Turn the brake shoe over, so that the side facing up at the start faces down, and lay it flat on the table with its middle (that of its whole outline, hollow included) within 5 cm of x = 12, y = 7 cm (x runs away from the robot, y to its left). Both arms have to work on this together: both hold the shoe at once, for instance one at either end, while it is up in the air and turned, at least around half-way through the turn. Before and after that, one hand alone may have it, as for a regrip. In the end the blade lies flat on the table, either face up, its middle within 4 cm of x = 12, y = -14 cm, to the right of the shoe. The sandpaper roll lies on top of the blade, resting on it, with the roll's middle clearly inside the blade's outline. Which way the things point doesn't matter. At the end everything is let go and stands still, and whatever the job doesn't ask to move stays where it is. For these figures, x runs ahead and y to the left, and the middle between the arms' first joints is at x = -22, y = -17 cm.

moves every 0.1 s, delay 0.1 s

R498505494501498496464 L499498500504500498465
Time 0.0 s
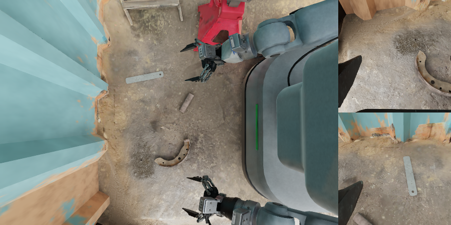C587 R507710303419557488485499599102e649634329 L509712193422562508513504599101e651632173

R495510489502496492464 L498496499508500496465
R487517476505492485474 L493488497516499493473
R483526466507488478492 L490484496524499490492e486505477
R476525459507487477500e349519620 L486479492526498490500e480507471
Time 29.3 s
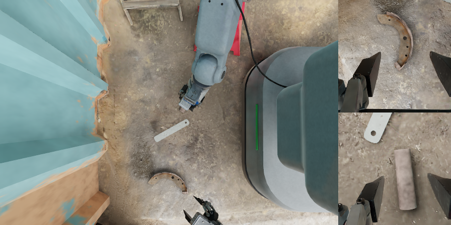C587 R516758276483595473414499550054e534624361 L515722181453583531557501582060e581589111

R503500503
hold
hold
hold
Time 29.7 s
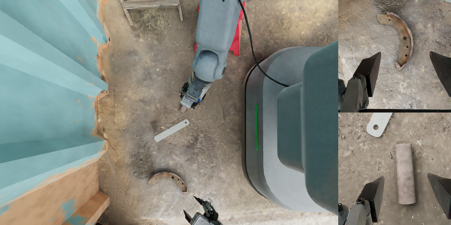C587 R516758277484595472413500549054e534623361 L515722181453583531557501582060e581589111

R500503499
R500506499
R499513499
R500519498
R500520499
R500519500
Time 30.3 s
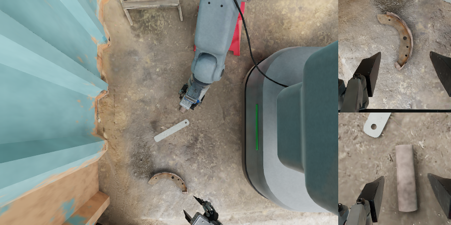C587 R516763276484594471413500549054e534625359 L515722181453583531557501582060e581589111

R500513501501500500460
R500509501501500500460
R500505500500500500470
R500503501500500500489
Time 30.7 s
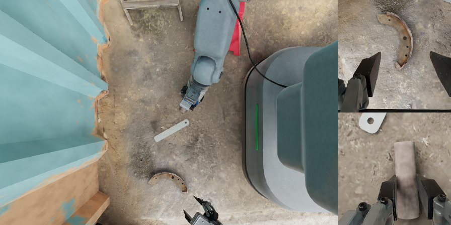C587 R516767276484595472413500549022e534628357 L515722181453583531557501582060e581589111

R501502500500500500493
R501502500500500500494
R501502500500500500494
hold
R501502500500500500504
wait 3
R501498500
R501494500
R500483500
R499475499
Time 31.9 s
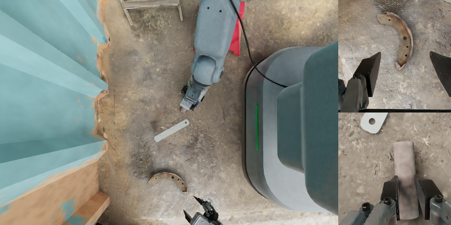C587 R516764276484595472413500549020e534627358 L515722181453583531557501582060e581589111

R493475487500506500500
R489479476500512500500
R482486459499518501500
R480494449499524500500
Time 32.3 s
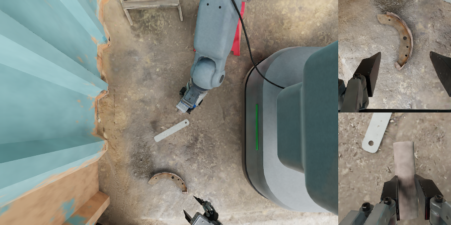C587 R512757271480595475420499560020e534627357 L515722181453583531557501582060e581589111

R478498446499525500500
R476499451499524500500
R482500467500517500500e497522467
R488501479500511500500
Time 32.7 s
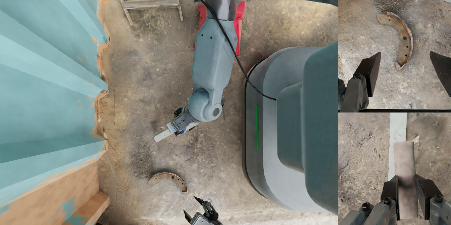C587 R504755249473595482446500584020e534640343 L515722181453583531557501582060e581589111

R494503494501506500500
R498502498
hold
hold
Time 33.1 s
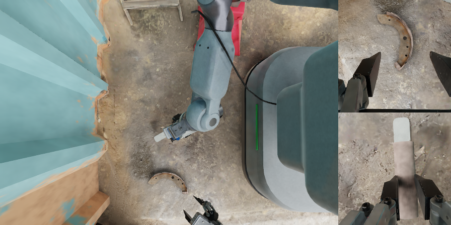C587 R502755248472595484450500587020e533643339 L515722181453583531557501582060e581589111

hold
R499503499
R497506498
R493513496
R490518494
R490518495
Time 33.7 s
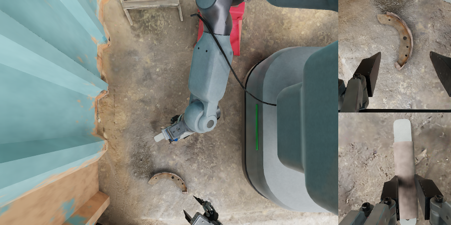C587 R500759246472595484450500587020e533644336 L515722181453583531557501582060e581589111

R492516497
R496513499
R499511500
R501508501
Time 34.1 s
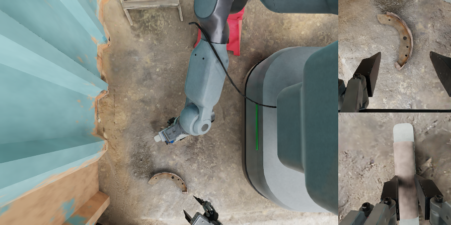C587 R498764245472595484450500587020e532646332 L515722181453583531557501582060e581589111

R500505500
R500502500500499500529
R501501499500499500529
R501500500500500500521
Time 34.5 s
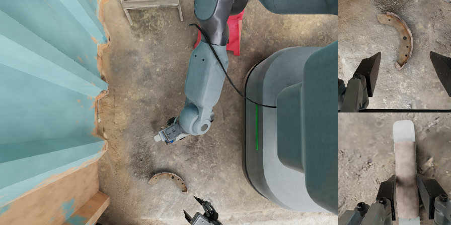C587 R498766245472595484450500587043e532646331 L515722181453583531557501582060e581589111

R500500500500500500505
hold
hold
R501495500
R501490501
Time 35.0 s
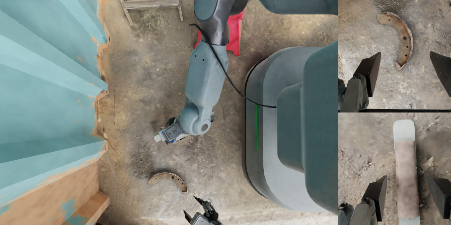C587 R498766245472595484450499587047e532646333 L515722181453583531557501582060e581589111

R503478503
R504469505499499501500
R508464517498498502500
R513465529497497503500
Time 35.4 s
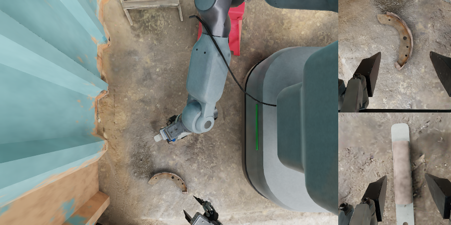C587 R500755249471594483449500586047e534641341 L515722181453583531557501582060e581589111

R517467545497497505500
R522467550496496505500
R524468551495495504500
R521469549495496504500e539462555
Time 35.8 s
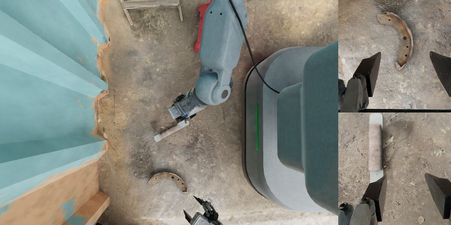C587 R505745267465591479446499584047e540631359 L515722181453583531557501582060e581589111

R516477534497497503500e533473538
R513485521498499502500
R506491505
R504498503
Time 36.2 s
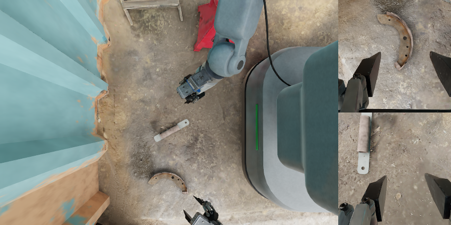C587 R509737280462589474443499582047e551621373 L515722181453583531557501582060e581589111

R502499499
hold
hold
hold
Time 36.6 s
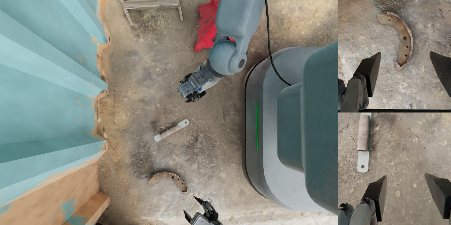C587 R510737280462589474443500582047e551620374 L515722181453583531557501582060e581589111

hold
hold
hold
hold
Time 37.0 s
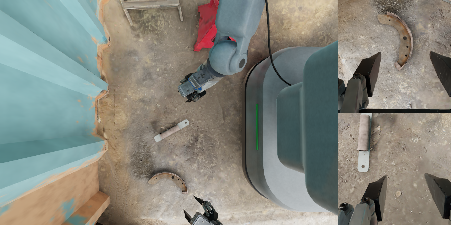C587 R510736280462589474443500582047e551620374 L515722181453583531557501582060e581589111

hold
hold
hold
hold
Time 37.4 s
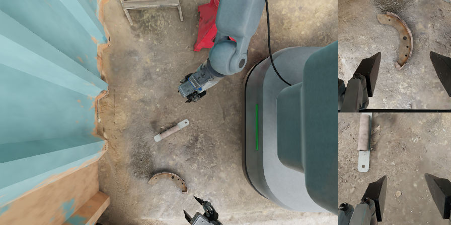C587 R510736280462589474443500582047e551620374 L515722181453583531557501582060e581589111

done
